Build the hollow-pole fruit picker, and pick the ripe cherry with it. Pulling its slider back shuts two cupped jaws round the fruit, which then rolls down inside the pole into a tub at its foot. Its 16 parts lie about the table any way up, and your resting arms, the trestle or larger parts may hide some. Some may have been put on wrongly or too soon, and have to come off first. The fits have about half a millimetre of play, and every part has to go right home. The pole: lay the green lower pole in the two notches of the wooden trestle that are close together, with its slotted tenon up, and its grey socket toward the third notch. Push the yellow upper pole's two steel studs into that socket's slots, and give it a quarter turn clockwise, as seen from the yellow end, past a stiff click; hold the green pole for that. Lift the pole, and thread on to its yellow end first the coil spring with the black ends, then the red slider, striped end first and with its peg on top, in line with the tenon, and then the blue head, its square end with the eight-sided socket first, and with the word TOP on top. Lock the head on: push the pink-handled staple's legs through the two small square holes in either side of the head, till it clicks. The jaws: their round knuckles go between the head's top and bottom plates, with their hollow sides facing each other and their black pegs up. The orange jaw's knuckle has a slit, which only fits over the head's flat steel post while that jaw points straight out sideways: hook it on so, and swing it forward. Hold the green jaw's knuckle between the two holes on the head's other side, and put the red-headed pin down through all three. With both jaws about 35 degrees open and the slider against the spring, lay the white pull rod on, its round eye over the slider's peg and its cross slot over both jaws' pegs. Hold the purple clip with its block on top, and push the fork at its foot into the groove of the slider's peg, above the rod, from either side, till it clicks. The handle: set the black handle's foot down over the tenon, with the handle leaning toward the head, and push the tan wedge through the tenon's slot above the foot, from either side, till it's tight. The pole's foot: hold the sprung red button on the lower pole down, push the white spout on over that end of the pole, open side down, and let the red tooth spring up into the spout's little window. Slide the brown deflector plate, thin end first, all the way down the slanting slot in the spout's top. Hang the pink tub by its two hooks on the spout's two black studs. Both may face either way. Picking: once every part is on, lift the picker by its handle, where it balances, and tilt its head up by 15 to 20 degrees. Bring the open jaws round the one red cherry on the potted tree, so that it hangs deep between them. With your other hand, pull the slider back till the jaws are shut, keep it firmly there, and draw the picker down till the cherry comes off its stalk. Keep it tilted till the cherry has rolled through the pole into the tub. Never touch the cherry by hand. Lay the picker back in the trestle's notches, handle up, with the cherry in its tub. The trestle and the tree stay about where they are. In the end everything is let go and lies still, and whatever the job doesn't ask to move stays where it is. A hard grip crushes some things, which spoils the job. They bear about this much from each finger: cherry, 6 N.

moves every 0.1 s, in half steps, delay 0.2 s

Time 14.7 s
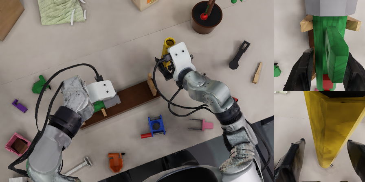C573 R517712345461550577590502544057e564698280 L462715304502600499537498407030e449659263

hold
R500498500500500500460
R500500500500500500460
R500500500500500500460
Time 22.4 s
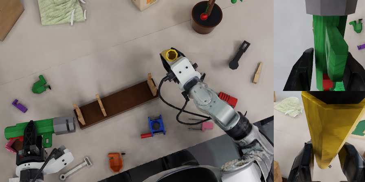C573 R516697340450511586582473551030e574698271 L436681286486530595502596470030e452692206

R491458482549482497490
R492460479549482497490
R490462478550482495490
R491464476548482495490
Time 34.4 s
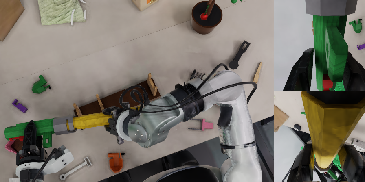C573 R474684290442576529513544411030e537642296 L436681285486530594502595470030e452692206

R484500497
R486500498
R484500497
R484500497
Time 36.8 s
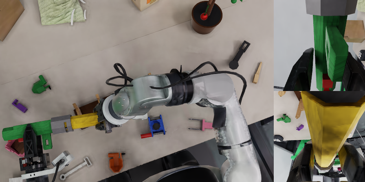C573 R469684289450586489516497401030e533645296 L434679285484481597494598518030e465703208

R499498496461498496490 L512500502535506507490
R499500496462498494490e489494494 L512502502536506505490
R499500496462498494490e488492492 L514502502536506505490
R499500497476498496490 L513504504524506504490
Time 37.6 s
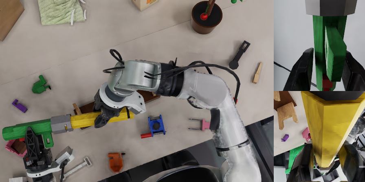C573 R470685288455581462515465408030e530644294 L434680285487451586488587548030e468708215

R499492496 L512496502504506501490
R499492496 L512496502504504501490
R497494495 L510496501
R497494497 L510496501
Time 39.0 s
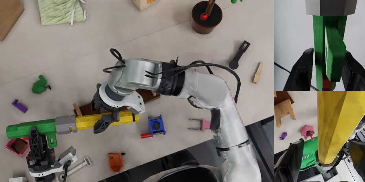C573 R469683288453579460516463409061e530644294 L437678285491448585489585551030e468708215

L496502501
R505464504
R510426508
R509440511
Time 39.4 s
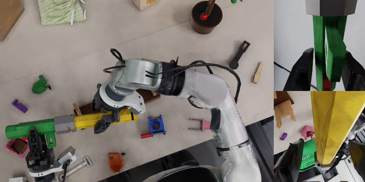C573 R469682287454578458517462409061e530643294 L436679286490449585489586550030e468708215

R508478515
R505502510
R503502509
R501502509
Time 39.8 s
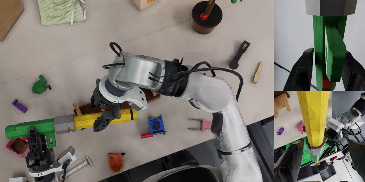C573 R470674287454578458517462409061e530638291 L436679286489449585489586550030e468708215

R501502509
R502502507
hold
hold
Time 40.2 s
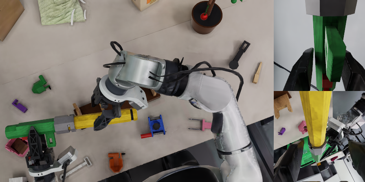C573 R470674288454579459516462409061e530638292 L436679286490449585489586550030e468708215

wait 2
R524488510498502506500
R548472520494506511500
R548468514492504512500
R525478502487504521500
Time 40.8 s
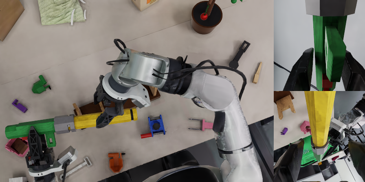C573 R475672293450578462513463408061e534639293 L436679286490449585489586550030e468708215

R509486505484510530500
R499486508481514540500
R492482504482512543500
R488482505484514543500
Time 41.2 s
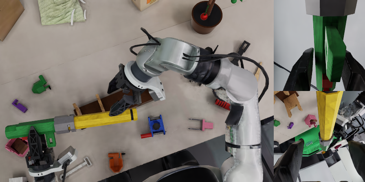C573 R480671297436567461510457410061e546643297 L436679286490449585489586550030e468708215

R487480506483516545500
R491478508481518544500
R492476510482518543500e546542496
R496474513483520541500e542538493
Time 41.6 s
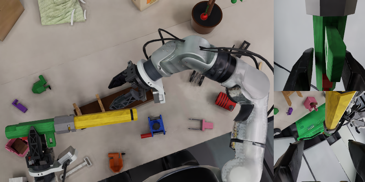C573 R479672301419546465509450414061e556653299 L436679286490449585489586550030e468708215

R496476518481522540500
R504482520479526537500
R507476525480528536500
R512474527479530533500
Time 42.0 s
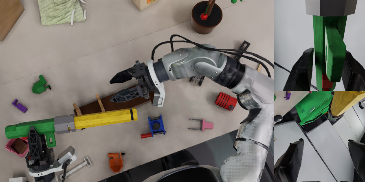C573 R480673305407525475506442419061e564661297 L436679286490449585489586550030e468708215

R515474530477530531500
R521476534476532530500
R522478535476532528500
R524478537477534526500
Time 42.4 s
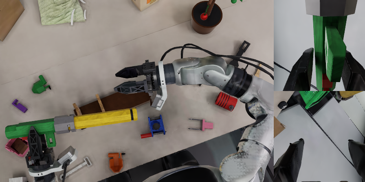C573 R483673312401509493499432427061e570668294 L436679286490449585489586550030e468708215

R526478538477534524500
R527480538476534524500
R529484539474534523500
R532488538474534523500
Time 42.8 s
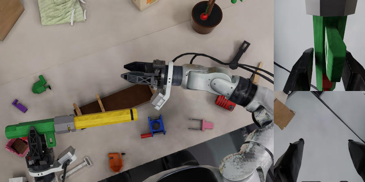C573 R488674319401499514492421439061e575673290 L436679286490449585489586550030e468708215

R532490538472534522500
R534494536472534520500
R535498535471532518500
R538504531469532517500
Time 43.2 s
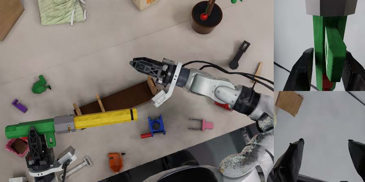C573 R494675326407494536488411455061e578676286 L436679286490449585489586550030e468708215

R539506529467532517500
R539512528466530514500
R540514526464528514500
R541520522465528512500
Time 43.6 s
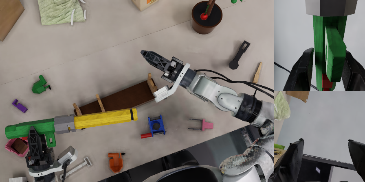C573 R501679332417497555487404476061e580679283 L436679286490449585489586550030e468708215

R544524521463528511500
R544526519463528511500
R544528519463526511500
R544528519463526509500
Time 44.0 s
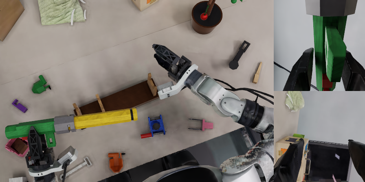C573 R509685337428508569489401500061e582680280 L436679286490449585489586550030e468708215

R543528518463526509500
R543528516461526509500
R542530514461526510500
R541532509461524510500e498514493
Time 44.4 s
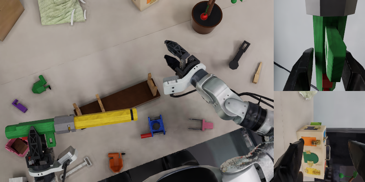C573 R517692341440523576495403524061e582682279 L436679286490449585489586550030e468708215

R540532507461524510500
R539532502459522510500
R539530502459522510500
R535532495458520512500
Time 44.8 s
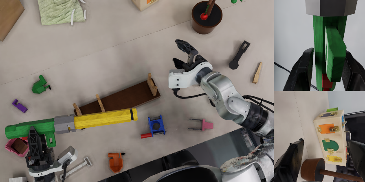C573 R525699342450539577504412547061e582683278 L436679286490449585489586550030e468708215

R534534492458520512500
R532532487456518513500
R533532483456518513500
R530530480456516513500
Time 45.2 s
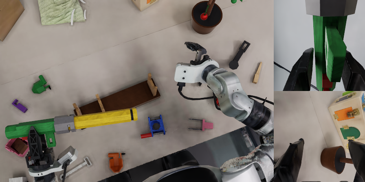C573 R531705341457556571515427567061e582683278 L436679286490449585489586550030e468708215

R530530480458516514500
R530532478456514513500
R530530478458514514500
R529530476456514513500
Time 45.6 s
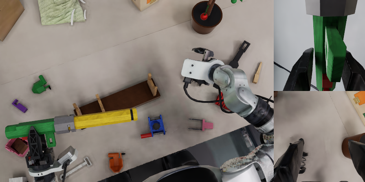C573 R537712338459571558526449582061e583683278 L436679286490449585489586550030e468708215

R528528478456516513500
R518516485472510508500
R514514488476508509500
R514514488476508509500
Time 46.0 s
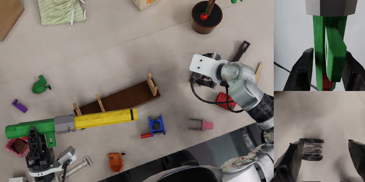C573 R542718334459581542536472589061e583682278 L436679286490449585489586550030e468708215

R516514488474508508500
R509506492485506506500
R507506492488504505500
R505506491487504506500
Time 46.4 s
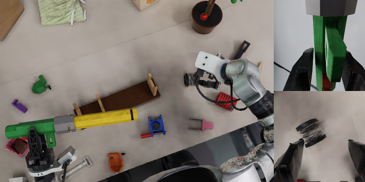C573 R545720333458584533541485590061e582681279 L436679286490449585489586550030e468708215

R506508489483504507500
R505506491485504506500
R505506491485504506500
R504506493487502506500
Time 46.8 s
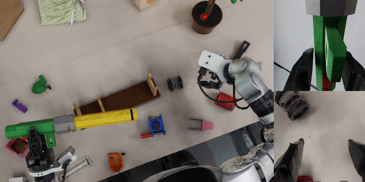C573 R547722331457586527545494589061e582681279 L436679286490449585489586550030e468708215

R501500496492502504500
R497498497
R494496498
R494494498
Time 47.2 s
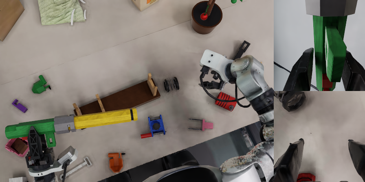C573 R548724330457587523547499588061e582681280 L436679286490449585489586550030e468708215

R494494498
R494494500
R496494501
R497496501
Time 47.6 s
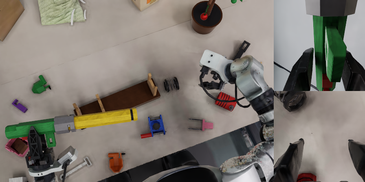C573 R547724330456587523546500589061e582681280 L436679286490449585489586550030e468708215

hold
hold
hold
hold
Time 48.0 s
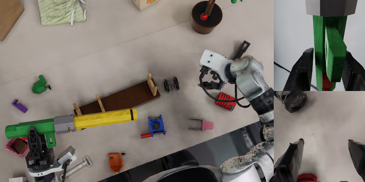C573 R547723330456587523546500589061e582681280 L436679286490449585489586550030e468708215

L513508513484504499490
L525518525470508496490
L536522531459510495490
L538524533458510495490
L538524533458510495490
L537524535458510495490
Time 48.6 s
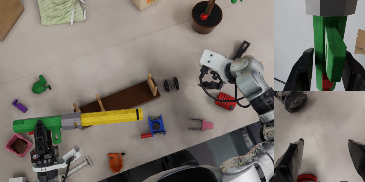C573 R547723330456587523546500589061e582681280 L441683291493469595493595530030e467707213

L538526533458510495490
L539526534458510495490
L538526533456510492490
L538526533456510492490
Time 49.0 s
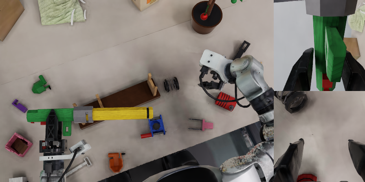C573 R547723330456587523546500589061e582681280 L448687297499496600496600504030e464706215

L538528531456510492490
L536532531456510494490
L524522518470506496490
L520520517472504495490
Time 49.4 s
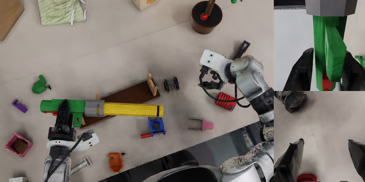C573 R547723330456587523546500589061e582681280 L454691303507522597499598478030e459705220

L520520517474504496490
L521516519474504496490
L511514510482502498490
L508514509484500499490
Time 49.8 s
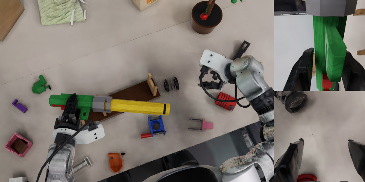C573 R547723330456587523546500589061e582681280 L459694306511537592499593463030e456704226

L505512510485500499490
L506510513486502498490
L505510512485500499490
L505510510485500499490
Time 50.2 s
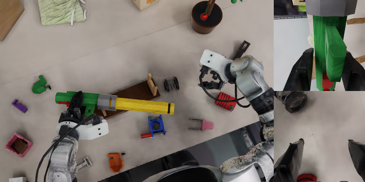C573 R547723330456587523546500589061e582681280 L461696307514545588499589455030e455703231

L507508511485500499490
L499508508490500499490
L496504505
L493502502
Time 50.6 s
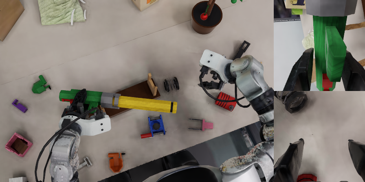C573 R547723330456587523546500589061e582681280 L463697309516552584499585448030e454702234

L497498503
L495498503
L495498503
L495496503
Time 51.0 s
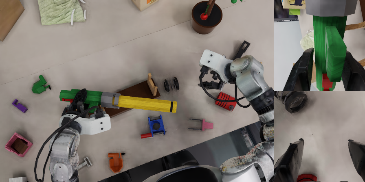C573 R547723330456587523546500589061e582681280 L463698309516552584499585447030e454702235

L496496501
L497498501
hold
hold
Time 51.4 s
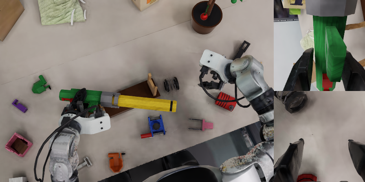C573 R547723330456587523546500589061e582681280 L462698309516552584499585447030e454702235

hold
R484500497500484500500
R466502493500468500500
R455506490500456500500
R455510490499454497500
R456512488499454497500
R458512488499454496500
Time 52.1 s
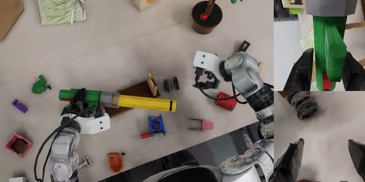C573 R539722329450586513525500597061e579680283 L462698309516552584500585447030e454702235

R476512490499470496500
R477510493499474497500
R475508492499474497500
R472506495499472497500
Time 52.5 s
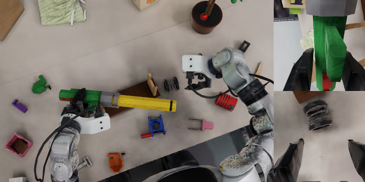C573 R533723328449586502504500600061e575680287 L462698309516552584500585447030e454702235

R485506495499480497500
R489508494499484497500
R487506494501484498500
R482504496501484498500e489488513
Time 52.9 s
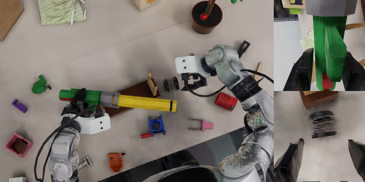C573 R530723327449586495491500600061e572680289 L463698309516552584500585447030e454702235

R482504496501484498500e489486513
R483506493498484499500
R484508491497486501500
R487504494497490501500
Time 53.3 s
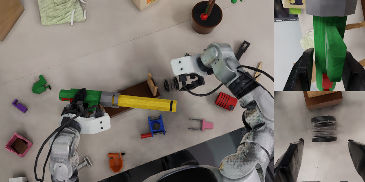C573 R527724327451587492482499598061e571679291 L463698309516552584500585447030e454702235

R492502498
R496502499
R496502499
R496500499
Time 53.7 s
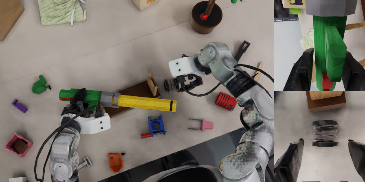C573 R526724326451587490478499598061e570679291 L463698309516552584500585447030e454702235

R496500499
R498502499
R498502499
hold
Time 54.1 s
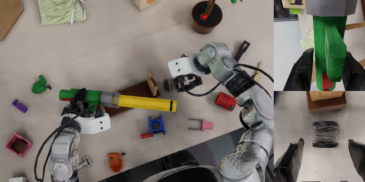C573 R526724326451586489478500597061e569679291 L463698309516552584500585447030e454702235

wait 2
R494514498
R489526496
R489532496502502501500
R492530498
